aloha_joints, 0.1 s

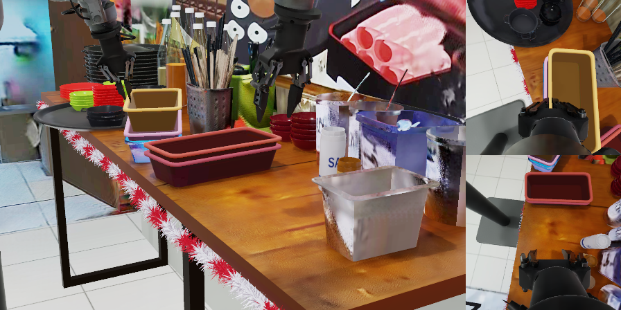R joints 64 40 -111 87 45 -11 -66, 496 -250 180, -3 26 -97, 99 14 1, 65. L joints 152 21 -109 -125 -161 -38 -77, 402 278 128, 28 17 -95, 91 -35 21, 9. Camera -29 -1101 392, 44 85 -27, 89 -46 0
[2.656, 0.374, -1.895, -2.174, -2.806, -0.672, -1.342, 0.10, 1.112, 0.705, -1.942, 1.526, 0.781, -0.196, -1.153, 0.73]

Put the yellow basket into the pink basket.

[2.711, 0.388, -1.866, -2.154, -2.787, -0.689, -1.277, 0.00, 1.112, 0.705, -1.942, 1.526, 0.781, -0.196, -1.153, 0.74]
